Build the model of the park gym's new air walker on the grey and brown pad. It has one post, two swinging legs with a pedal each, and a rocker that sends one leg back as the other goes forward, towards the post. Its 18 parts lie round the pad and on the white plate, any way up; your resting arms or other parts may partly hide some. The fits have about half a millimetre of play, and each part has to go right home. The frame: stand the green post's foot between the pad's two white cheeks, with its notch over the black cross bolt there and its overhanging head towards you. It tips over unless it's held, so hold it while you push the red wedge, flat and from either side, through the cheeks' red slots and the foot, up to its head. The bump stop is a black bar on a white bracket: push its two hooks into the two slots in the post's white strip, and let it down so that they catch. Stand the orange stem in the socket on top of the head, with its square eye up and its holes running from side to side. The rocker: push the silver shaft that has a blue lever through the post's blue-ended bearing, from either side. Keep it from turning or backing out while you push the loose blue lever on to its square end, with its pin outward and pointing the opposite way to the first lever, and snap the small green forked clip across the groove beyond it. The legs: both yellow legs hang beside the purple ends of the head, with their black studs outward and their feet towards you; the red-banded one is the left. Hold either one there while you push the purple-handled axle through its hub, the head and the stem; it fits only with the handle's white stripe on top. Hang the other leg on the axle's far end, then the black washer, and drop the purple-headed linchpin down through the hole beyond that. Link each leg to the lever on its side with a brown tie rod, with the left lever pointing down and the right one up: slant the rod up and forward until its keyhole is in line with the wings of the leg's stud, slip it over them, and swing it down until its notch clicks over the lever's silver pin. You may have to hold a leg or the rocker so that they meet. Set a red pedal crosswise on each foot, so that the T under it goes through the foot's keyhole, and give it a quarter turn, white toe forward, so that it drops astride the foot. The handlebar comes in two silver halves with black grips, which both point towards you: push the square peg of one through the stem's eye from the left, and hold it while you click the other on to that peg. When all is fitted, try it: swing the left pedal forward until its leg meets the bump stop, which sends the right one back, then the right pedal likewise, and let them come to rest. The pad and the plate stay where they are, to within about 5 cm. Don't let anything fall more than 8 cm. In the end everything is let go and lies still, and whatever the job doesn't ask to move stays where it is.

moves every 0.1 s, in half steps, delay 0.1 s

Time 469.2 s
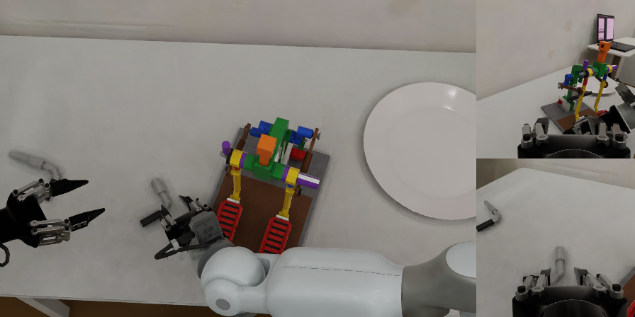C565 R469764349457564563585505553039e584679285 L447713331580536549557484419063e362632229

R472516532
R479516523500500500496
R485514517
R487514513
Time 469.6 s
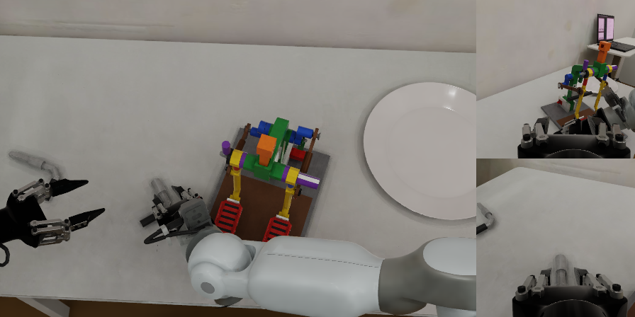C565 R465767355458565563585506552037e578681287 L447713331580536549557484419063e362632229

R489512511
R491510509e489514493
R491508509e491516491
R493510509
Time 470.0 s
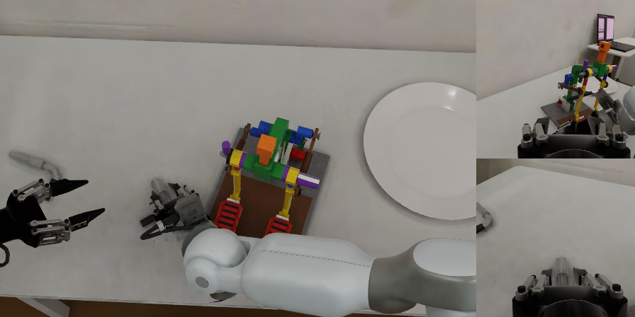C565 R463769358458565563585505552036e575682287 L447713331580536549557484419063e362632229

R492510507
R494506504
hold
hold
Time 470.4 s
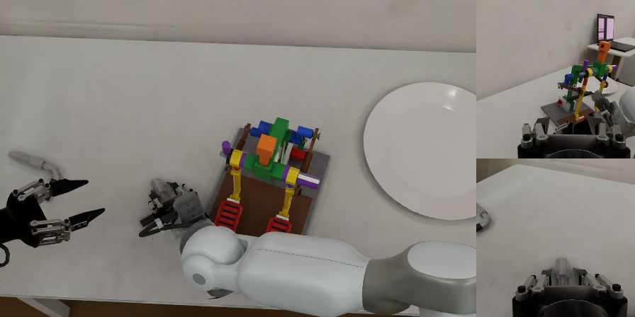C565 R462771359458565563586506551036e574683286 L447713331580536549557484419063e362632229

hold
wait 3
R500500500500502500464
R500500500500502500464
R500500500500500500476
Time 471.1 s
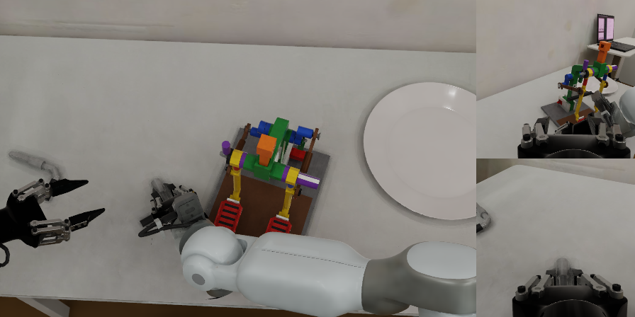C565 R462771359458565563586506551022e574684286 L447713331580536549557484419063e362632229

R502500500500500500481
R502500500500500500481
R502500502500500500481
R502488500
R502476500
R500458502
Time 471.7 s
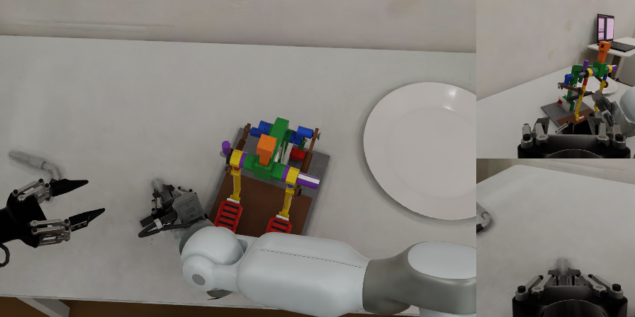C565 R462770359458565563586506551019e574683286 L447713331580536549557484419063e362632229

R498446504
R498450504
R498458502
R500478500
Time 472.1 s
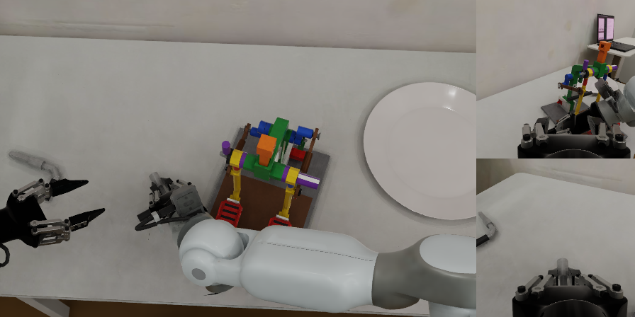C565 R462761359458565563586506551019e577680287 L447713331580536549557484419063e362632229

R498490502
hold
hold
R513486489498496500490 L496504502504502506500
R525472478498492502490 L494510502509506511500
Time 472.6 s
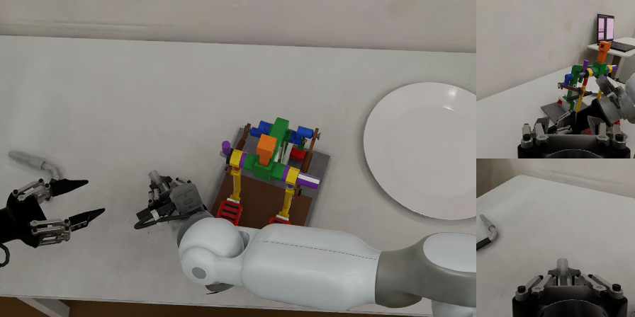C565 R462759358457565563585506552019e579679288 L447714331580536549556485419063e362632229

R540458473498488504490 L490510507513508517500
R548456467496486502490 L489512509515510521500
R548460471496488500490 L491508509513510517500
R546458471498488502490 L491508509513510515500
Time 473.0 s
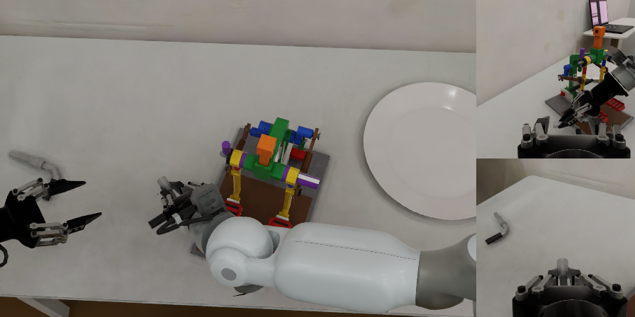C565 R469752352451566557580509559019e590674286 L445717331578542547552499415063e362632229

R548456467498486502490 L489512509515510519500
R552456467496486502490 L487512509515510519500
R554454470496486502490 L491510509515510517500
R554454470498486502490 L491510511517510519500
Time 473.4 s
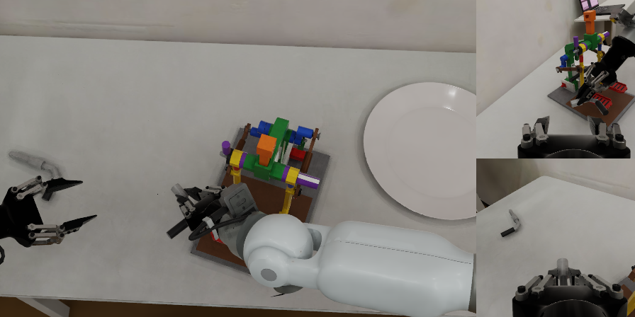C565 R477744345444566550574512567019e603666283 L443720332575548545544514412063e362632230

R556454472498488502490 L489512509515510519500
R556454470496488502490 L490510507515512517500
R556452472496488502490 L491510509515512519500
R557454476496488502490 L491512511515510519500
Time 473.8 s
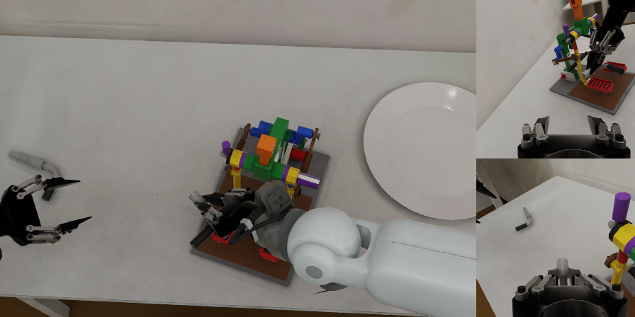C565 R486735338438566542566516573019e616657276 L440723333572553545534530411063e362633230

R559454480496488502490 L491510509515510517500
R561452486496488502490 L492512507515512517500
R559452488496488502490 L490512507515512519500
R562450494496488504490 L492512507513512519500
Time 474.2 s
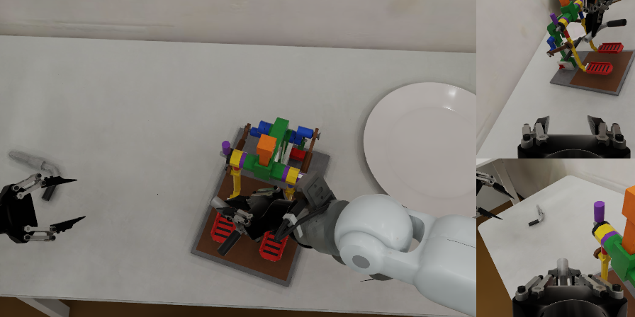C565 R496726332432566533558520579019e626648267 L437726335567558546522543413063e362633231

R564450496496488504490e535444456 L492512507513512519500
R566452502496490502490e531444460 L492512507515512517500
R567454506496488500490 L490512507515512517500
R569454509496488502490 L490514505513512519500
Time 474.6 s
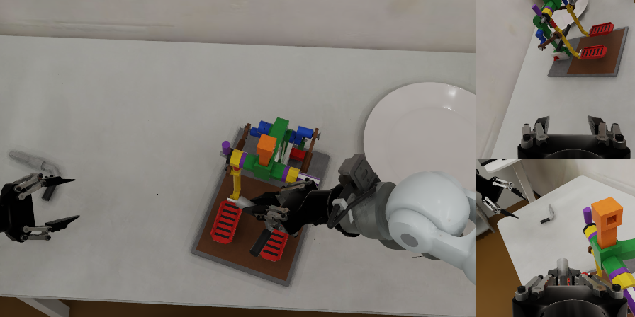C565 R507716329427565522548526584019e633639259 L435728336563562547508555417063e362633231

R567456512496490502490 L492514505513512517500
R567458518496492502490 L492512505515512517500
R564456526494490502490e503464492 L490516505513512519500
R562458530494490502490e500460502 L490516503513512519500
